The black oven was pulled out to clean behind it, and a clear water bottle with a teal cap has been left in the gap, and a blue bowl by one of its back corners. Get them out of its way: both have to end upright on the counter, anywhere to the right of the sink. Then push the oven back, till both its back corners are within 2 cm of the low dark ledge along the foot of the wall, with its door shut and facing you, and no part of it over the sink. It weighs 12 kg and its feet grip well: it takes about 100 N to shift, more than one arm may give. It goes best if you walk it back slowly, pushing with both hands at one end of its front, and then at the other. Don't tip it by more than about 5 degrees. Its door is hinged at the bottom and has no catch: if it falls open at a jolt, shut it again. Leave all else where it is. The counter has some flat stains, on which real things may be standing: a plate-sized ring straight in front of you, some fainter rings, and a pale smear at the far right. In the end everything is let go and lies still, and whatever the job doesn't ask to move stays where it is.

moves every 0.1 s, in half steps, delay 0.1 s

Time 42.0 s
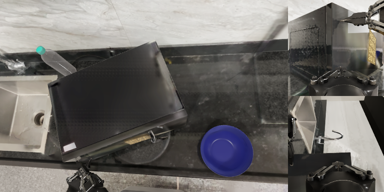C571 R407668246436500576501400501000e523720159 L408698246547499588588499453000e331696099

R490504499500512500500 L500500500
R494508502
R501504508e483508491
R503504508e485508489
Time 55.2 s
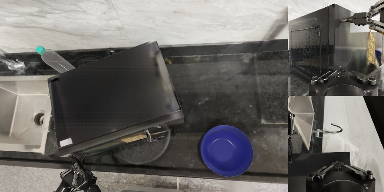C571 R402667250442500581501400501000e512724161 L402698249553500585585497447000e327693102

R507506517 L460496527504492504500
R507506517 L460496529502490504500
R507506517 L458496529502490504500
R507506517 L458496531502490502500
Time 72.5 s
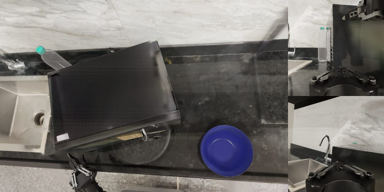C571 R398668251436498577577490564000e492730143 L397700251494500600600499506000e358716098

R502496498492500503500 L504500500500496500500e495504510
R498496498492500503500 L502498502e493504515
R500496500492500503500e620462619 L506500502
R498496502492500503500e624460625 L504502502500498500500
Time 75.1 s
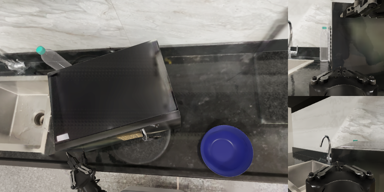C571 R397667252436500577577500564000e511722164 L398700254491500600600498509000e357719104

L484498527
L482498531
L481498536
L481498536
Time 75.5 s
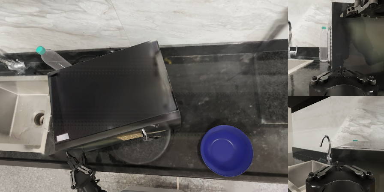C571 R397667252436500577577500564000e511722164 L398700254491500600600498509000e356718104

L481498536
L481498536
L481498536
L481498536
L481498536
L481498536
L481498536
L481498536
L481498536
L481498536
L481498536
L481498536
L500500500500500500500
hold
L498500498
hold
L496498502500498502500
L494496504502496502500
L494496504
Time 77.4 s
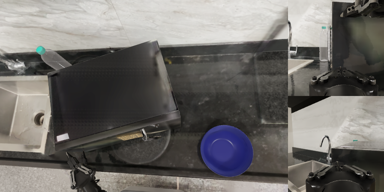C571 R397667252436500577577500564000e511722164 L397700253491500600600499509000e356718104

L494496506
L493496509
L493496511
L491496513
L489496515
L489496519
L488496521
L486496525
L484496529
L482496531
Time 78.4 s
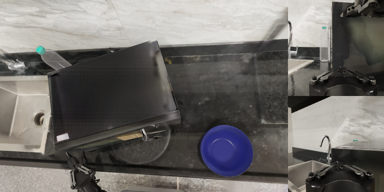C571 R397667252436500577577500564000e511722164 L397700254491500600600499509000e356718104

L481496536
L481496536
L481496536
L481496534
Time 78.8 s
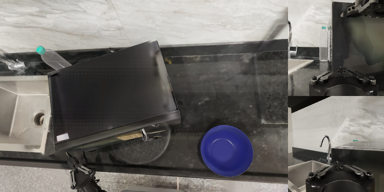C571 R397667252436500577577500564000e511722164 L397700252491500600600498509000e356718104

L500500500500500500500
L500500500
L507504491
L504502500
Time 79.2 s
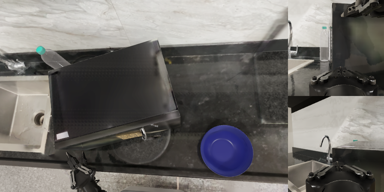C571 R397667252436500577577500564000e511722164 L397701254491500600600498509000e356718104

L502500496
hold
L498492502
L496488506500496502500
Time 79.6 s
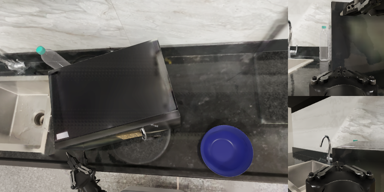C571 R397667252436500577577500564000e511722164 L398701253491501600600499509000e356718104

L497488508
L499492508
L499498508
L497500508
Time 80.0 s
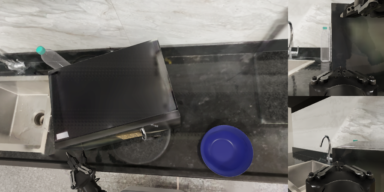C571 R397667252436500577577500564000e511722164 L397700255489500599599499511000e357719106

L494498506
L494498506
L493498509
L493498511
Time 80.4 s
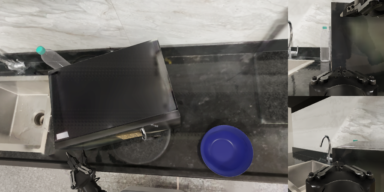C571 R397667252436500577577500564000e511722164 L397700255490501599599499510000e357719106

L491498513
L489498517
L488498521
L486498523
L484498527
L482498531
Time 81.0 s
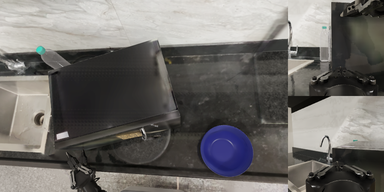C571 R397667252436500577577500564000e511722164 L397700255490501600600499510000e357719106

L482498531
L484498531
L500500500500500500500
L500500500500500500500
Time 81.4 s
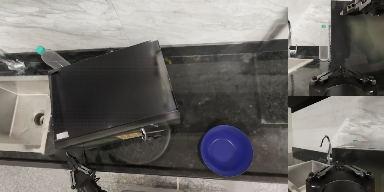C571 R397667252436500577577500564000e511722164 L397700256490502600600499510000e356719106

L507502481
L507500483
L504498494
L500496498
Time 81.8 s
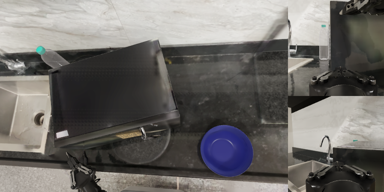C571 R397667252436500577577500564000e511722164 L398701254491502600600499509000e356719105

L496490502504498502500
L491486507506494502500
L493492511504496502500
L497496508
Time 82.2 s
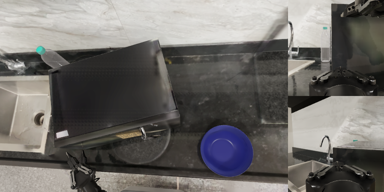C571 R397667252436500577577500564000e511722164 L397700255489500599599499511000e357719106

L498498506
L496498506
L495498508
L495498508
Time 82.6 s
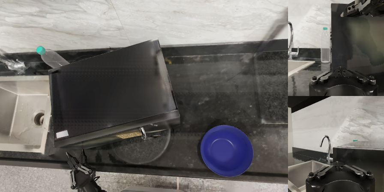C571 R397667252436500577577500564000e511722164 L397700256489499599599499511000e357720107

L495498508
L493498511
L493498513
L491498515
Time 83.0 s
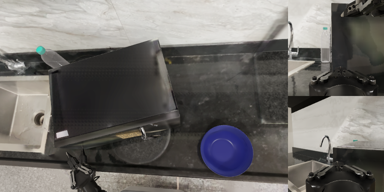C571 R397667252436500577577500564000e511722164 L397700256489499599599499511000e357720107

L489498519
L488498523
L486498527
L484498531
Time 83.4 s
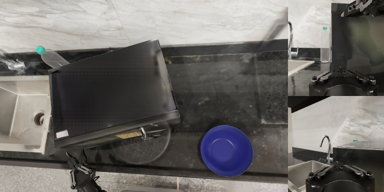C571 R397667252436500577577500564000e511722164 L397700256490500599599499510000e357720107

L484498531
L486498531
L500500500500500500500
L500500500500500500500
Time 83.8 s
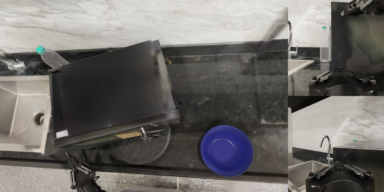C571 R397667252436500577577500564000e511722164 L397700256490501599599499510000e356720107

L504500494
L504498494
L502498494
hold
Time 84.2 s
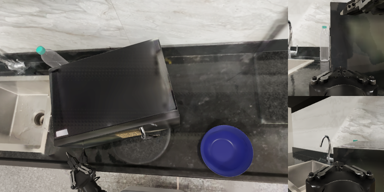C571 R397667252436500577577500564000e511722164 L397701256490501599599499510000e356720107

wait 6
L494498506502498500500
L491494511502494502500
L491498511
L499500508
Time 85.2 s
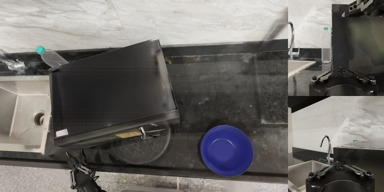C571 R397667252436500577577500564000e511722164 L396699257487499599599500513000e357720108

L501504508
L499504508
L499504508
L499504510
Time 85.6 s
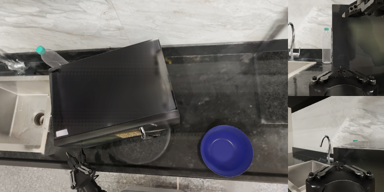C571 R397667252436500577577500564000e511722164 L395699257487499599599500513000e357720109

L497504512
L495504516
L495504518
L494504523
L492504525
L492504527
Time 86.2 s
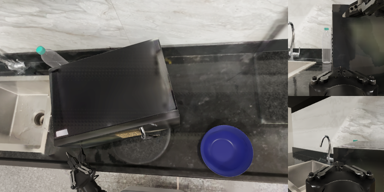C571 R397667252436500577577500564000e511722164 L396699257488499599599499512000e357720109

L492504527
L492504527
L492504527
L492504527
L492504527
L492504527
L492504527
L492504527
L492504527
L492504527
L492504527
L492504527
L492504527
R497500510500502502500 L492504527
R492502521500504502500 L492504527
R490502525e503482536 L492504527
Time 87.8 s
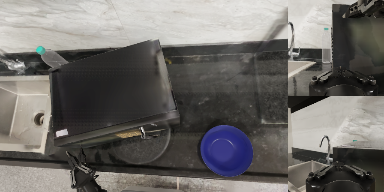C571 R397668254437500578578501563000e511722166 L396699257488499599599499512000e357720108

R491500519500504500500e515476543 L492504527
R499498514 L492504527
R498498506 L492504527
R503498508e526476530 L492504527
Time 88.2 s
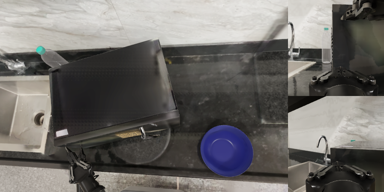C571 R396668257438500579579501562000e513718171 L396699257488499599599499512000e357720108

R503498508e535468537 L492504527
R503496510 L492504527
R503496508 L492504527
R505498512e526472528 L492504527
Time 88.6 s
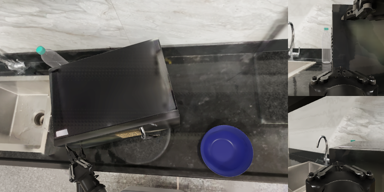C571 R396667257438500578578501562000e517714176 L396699257488499599599499512000e357720108

R507498513e533464536 L492504527
R507498515 L492504527
R510498519 L492504527
R510498521e520474523 L492504527
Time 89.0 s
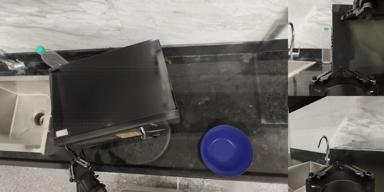C571 R396667257437500577577501563000e521710180 L396699257488499599599499512000e357720109

R512498525e524466528 L492504527
R512498523 L493508533e504510526
R512498525502506500500 L492502525
R510500519 L494508529e506510522
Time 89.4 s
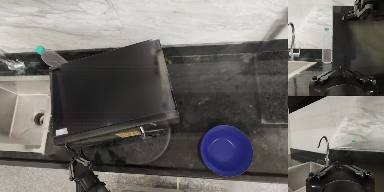C571 R396667259436500577577501564000e524706184 L395699258488499599599499512000e357720109

R510500521e512474521 L493504519
R508500519e512470527 L494508531e506510524
R508500521502506498500 L493504519
R507502517500506498500 L496508520e505508514
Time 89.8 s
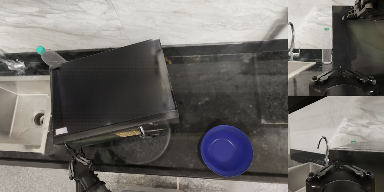C571 R396667259437499578578501563000e525703186 L395699259488499599599499512000e357721110

R508502519 L497506514
R507502517e505480518 L497508516e505506510
R506502520e506478520 L499506512
R508502519502506498500 L499510518e507506509
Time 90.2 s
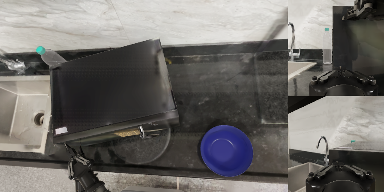C571 R395667260437500578578501563000e525702188 L395698259487499599599500513000e356721110

R508502521502506500500 L499508512
R508502521500506500500 L501510514e506504506
R508502521500506498500e501484514 L499508510
R508502523500506498500e503482516 L502514520e511508509
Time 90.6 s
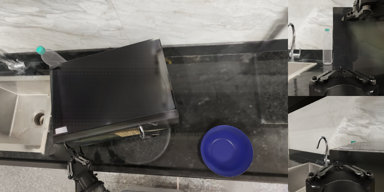C571 R395667260438500578578502562000e525700189 L394698259487499599599500513000e356720110

R510502525502506498500 L499510512
R512504521500506500500 L501510514e510506505
R513504517 L501508510e510506501
R513504513 L503510514e512506503
